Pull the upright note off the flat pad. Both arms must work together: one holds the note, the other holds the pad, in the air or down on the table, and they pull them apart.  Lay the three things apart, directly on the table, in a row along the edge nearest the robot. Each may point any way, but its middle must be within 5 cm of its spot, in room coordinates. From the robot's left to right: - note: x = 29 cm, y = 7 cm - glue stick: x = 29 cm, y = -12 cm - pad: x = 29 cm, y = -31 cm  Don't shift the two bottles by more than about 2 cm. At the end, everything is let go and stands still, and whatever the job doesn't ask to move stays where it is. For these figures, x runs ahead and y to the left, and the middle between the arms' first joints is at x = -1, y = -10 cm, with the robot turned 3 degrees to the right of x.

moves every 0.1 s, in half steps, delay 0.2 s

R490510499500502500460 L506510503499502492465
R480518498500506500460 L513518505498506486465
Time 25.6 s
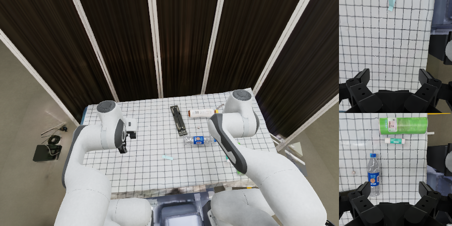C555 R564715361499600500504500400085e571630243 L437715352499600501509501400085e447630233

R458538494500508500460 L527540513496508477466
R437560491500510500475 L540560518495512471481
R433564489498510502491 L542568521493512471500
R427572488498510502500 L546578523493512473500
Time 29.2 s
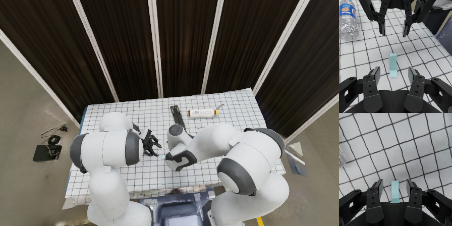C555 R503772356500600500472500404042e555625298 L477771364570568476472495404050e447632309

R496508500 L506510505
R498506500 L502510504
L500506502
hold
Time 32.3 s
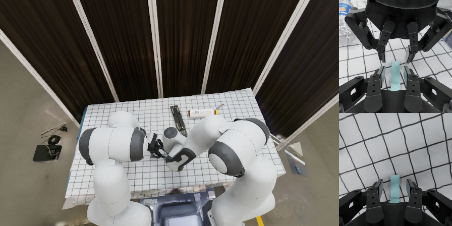C555 R496782358500600500474500403042e551631312 L487779361573564477474495404034e450636315

hold
L496498504
L496496504500498500466
L498496504500498500466
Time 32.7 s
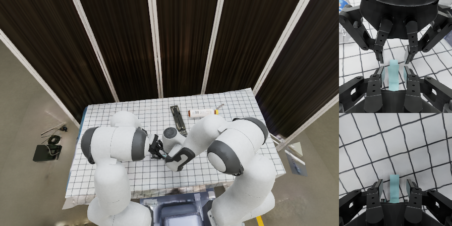C555 R496783358499600500474500403042e551631313 L487780361572565476473494404034e451636316

L500496502500500500467
L502496502500500500482
L502496500500500500482
L502496502500500500482
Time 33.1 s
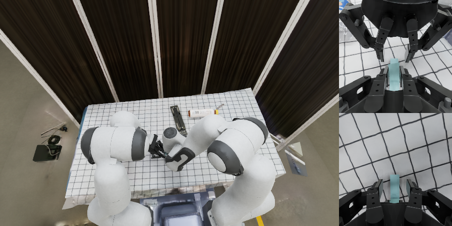C555 R496783358499600500474500403042e551631313 L487780361572566477474495404018e451636316

L502496502
L502496502
L502496502
L502496502
L500488500
L500480500
L500474500
L500468498
L500466496
L499464492
L497470488
L496472481
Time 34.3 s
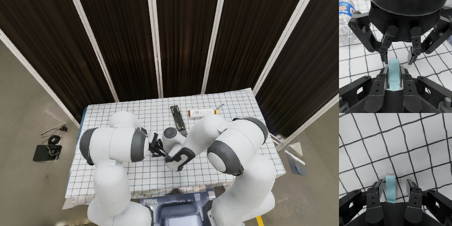C555 R496783358499600500474500403042e551631313 L487778363572566478475496403018e451635315

L496474477
L495478475
L495482475
L495484475494504499490
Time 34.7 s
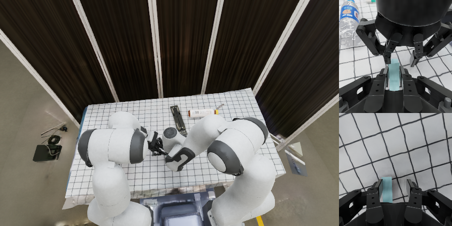C555 R496783358499600500474500403042e551631313 L488776364572566480476497403018e451634313

L495486475494504499490
L495486475494504499490
L494486479
L495488487
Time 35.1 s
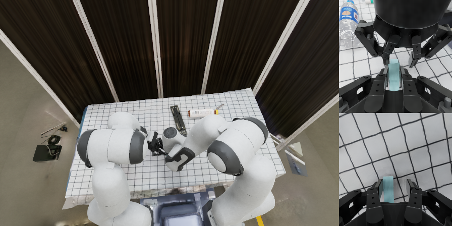C555 R496782358499600500474500403042e551631312 L488775363573565479475496403018e451634312

L497492494
L498496498
hold
L498504502
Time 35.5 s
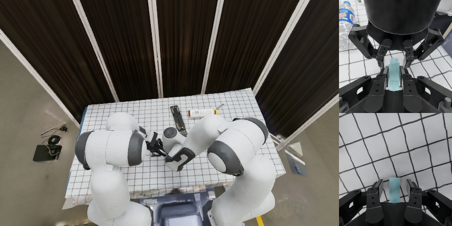C555 R496782358499600500474500403042e551631312 L487773361572565477474495404018e450633310

L498504504
L498504504
L498504504
L498504504
L498504504
L500504502
L500504502
L502504502
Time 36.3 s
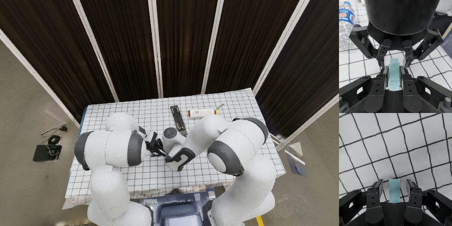C555 R496782358499600500474500403042e551631312 L487773361572565477474495404018e450632310

L502504502
R500500500500500498460 L502504502
R500500500500500500460 L502504502
R500500500500500500460 L502504502
R500500500500500500476 L502504502
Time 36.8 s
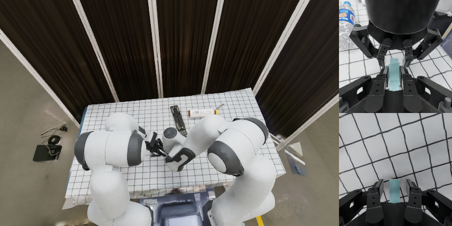C555 R496782358500600500474500403033e551631312 L487773361572565477474495404018e450632310

R500500500500500500483 L502504502
R500500500500500500483 L502504502
R500500500500500500483 L502504502
L502504502
L502504504
L500504504
L500502502
hold
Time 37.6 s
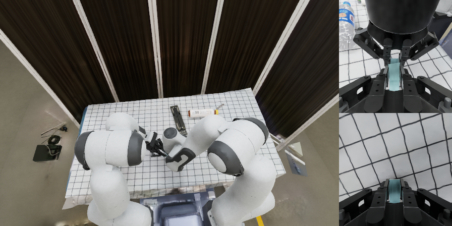C555 R496782358500600500474500403017e551631312 L487773361572565476474494404018e450632310

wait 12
R498500502 L500496502
R498502502 L500488502
R508502499500490500490 L492486503503496512490
R516500498500480500490 L486482502504494523490
R543498496500468500490 L470476501506490539490
R569496493500458498490 L452472497507486551490
R602494489498454498490 L433472487510484557490
R635494482497454494490 L414476477512482558490
R635500476495468491490 L414482475513484546490
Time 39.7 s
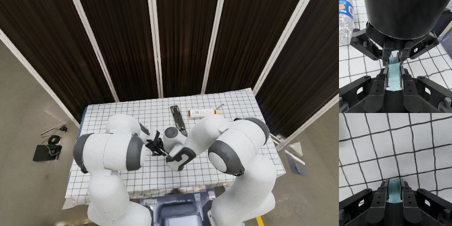C555 R495781360497600502488502401017e552631312 L487772361563574477477490403018e450630305

R658504475493472487490 L397496467513482548490
R645508475491486487490 L395506469510484537490
R638502487495480491490 L411504448504482535491
R585498491496486496490 L451492451500488522500
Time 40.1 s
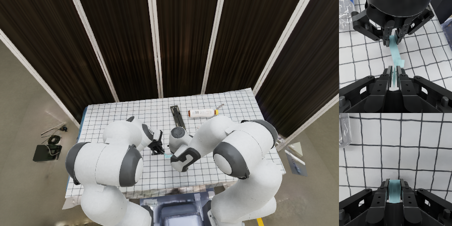C555 R506780359497600502510502400017e555629309 L480770362545588484483491402006e450626295

R579498492498478500490 L462488446503486528500
R583498493498472500490 L462488442504484535500
R571500493498476502490 L474488445505486529497
R583502495498474502490 L472492439505484531497
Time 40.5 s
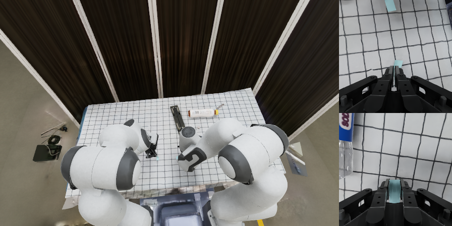C555 R520780359501600501521501402017e559626304 L469774358530594487489490401003e448625292

R589502495498470502490 L465498436506484535497
R571502493500476502490 L470496444505486527497
R579506494500474502490 L468504442507484529497
R587508495500470502490 L462510442506484535497
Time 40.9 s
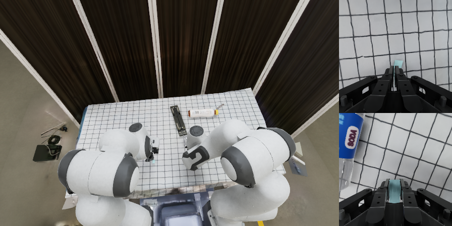C555 R531780359501600500536500407017e561625301 L465776354513599489495490401003e448624289

R573508496500476502490 L467506448507484529497
R579514496500474502490 L471512451507482531497
R579518496500470502490 L471520455508482537497
R573526496498464502490 L472524461507480543497
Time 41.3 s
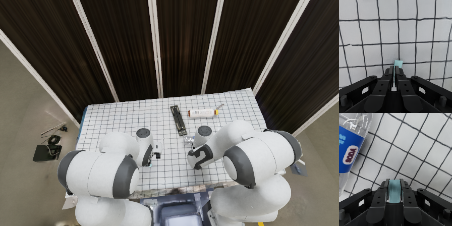C555 R540780359501600500550500414017e563625300 L460779349496600491501492400003e448624288

R567534495498460502490 L480530464507480547497
R547536495498462502490 L480532464501480544497
R527540493498464504490 L477536467497480544497
R513536491496476504490 L475536467493482531497
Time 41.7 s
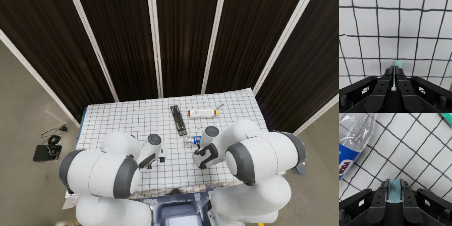C555 R550781360502600501565500424017e565625300 L459780347477597499507500400003e449624289

R507532493495486506490 L473536467492486521497
R505526492495494506490 L471534467491488513497
R504522496496496504490 L469534467491490509497
R504522496496498504490 L469534467491490507497
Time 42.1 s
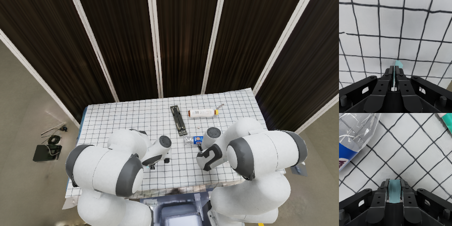C555 R552783360502600502574500433017e567625303 L460780347465594499511503401003e451625291

R506522497496500504490 L469534467491490507497
R504518498496500504518 L469532467491490507540
R504514500498500504518 L469530467491490507540
R502504504498500502518 L469528467491490507540
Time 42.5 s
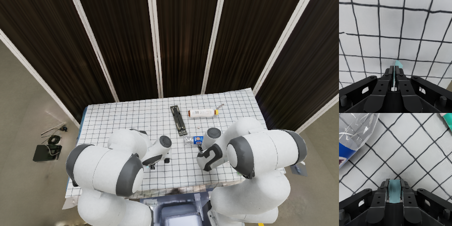C555 R552784359501600501575500434017e567626304 L460780347465593499511503401003e451625292

R501496506500500502509 L473518473495490508530
R502480504498490496500 L475494485500490500517
R502466502497480492500 L475472493505492494500
R522442500495468487500 L450442499505492487500
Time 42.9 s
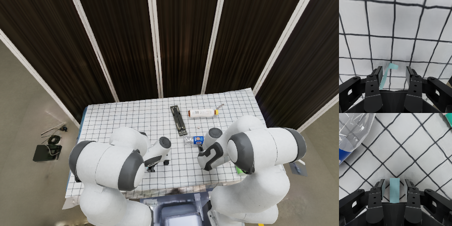C555 R553786359500600500576500435035e568627307 L458783344464593494512499401044e451626295

R544418501496462483500 L428418498506492479500
R566410499498462480500 L406408494509494477500
R581412497500464480500 L397408485510494477500
R583422493500468482500 L404418476510494477500
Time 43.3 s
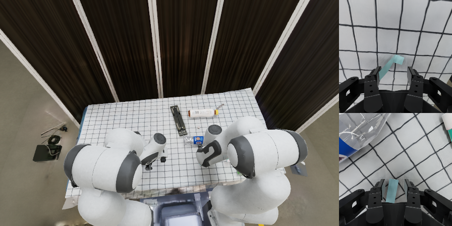C555 R555782360503600497586495449035e567625303 L454780347469595493513497401046e449625291

R588438487498470484500 L412432473510494477500
R588452481498470484500 L420444473509494477500
R583462481498472484500 L430454474506494479500
R565470479498478486500 L453466473506494481500
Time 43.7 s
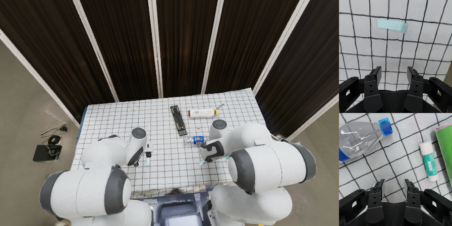C555 R567774362511599497593489466035e565623292 L438769349479598496513499401046e443622275

R554476480498478486500 L465474472504494482500
R546480483499478486500 L475478471504496482500
R542482482499480488500 L481480472502496482500
R536484484499484488500 L485482472502496484500
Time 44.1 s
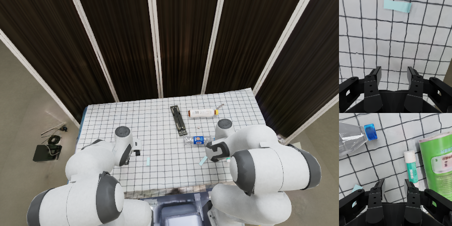C555 R576772362516599497596484479035e566622290 L427764350485599498513500401046e440622268

R532484485499486490500 L489482475504496484500
R526486485501488490500 L495482475503496486500
R518486486501492492500 L502484478501494488500
R515490488501490492500 L504484478501494486500
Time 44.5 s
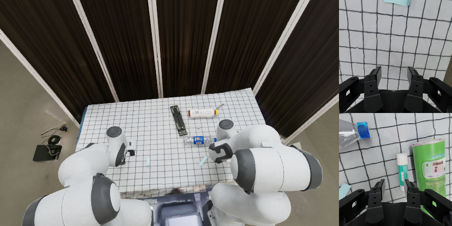C555 R581772362520598498597480488035e567622290 L423763350490600499513500401046e438622266

R513494487501486490500 L502484480502496484500
R513498487499482490500 L500484480502496482500
R509500489501486492500 L502484478502496482500
R503500490501492494500 L512484479501496486500e479508448
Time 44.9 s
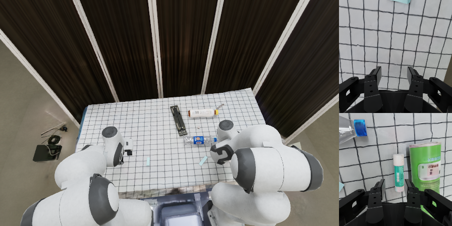C555 R583772362523597498597477495035e567622290 L420763350493600499513500401046e437622265

R499498490 L520486478501496488500
R497498492 L528486479501498490500
R495496491 L530488479499498490500
R495496491 L530488479499498492500
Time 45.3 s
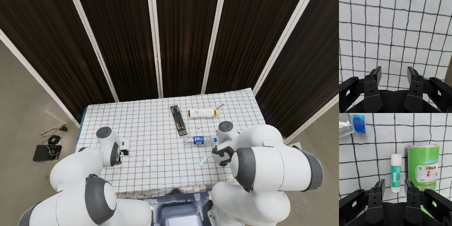C555 R585772361525597499597475500035e567623290 L417762350496600500515501401046e436622264

R497496494 L526490483501498492500
R499494494 L521490490505498492500
R502494496 L515490494505496494500
R504492498 L508492499
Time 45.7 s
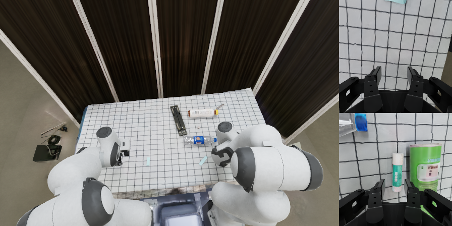C555 R584773361525597499597475500035e567623290 L419762348498600498514499401046e435623261

R504492498 L504496502
R504492498 L500498504
R502492498 L496502504
R502494498 L496504502
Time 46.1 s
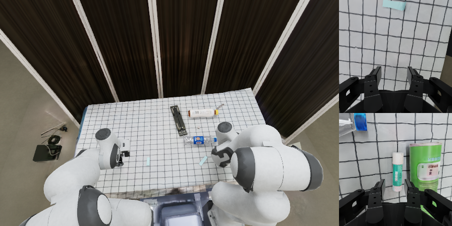C555 R584773360525597499597475499035e567622290 L421760347501600501515500401046e434623257

L496504502
L496504502
L496504502
L496504502
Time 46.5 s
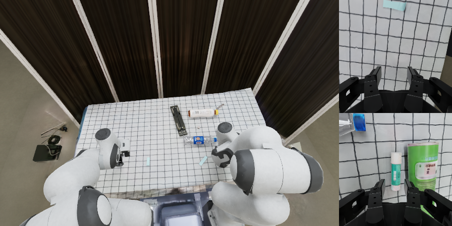C555 R584772360526596500596474499035e566622288 L422760347501600501515501401046e434623257

L496504502
L496504502
L502506502498490502500
L508506503498478502500
L522512502498464502500
L536516504498456502500
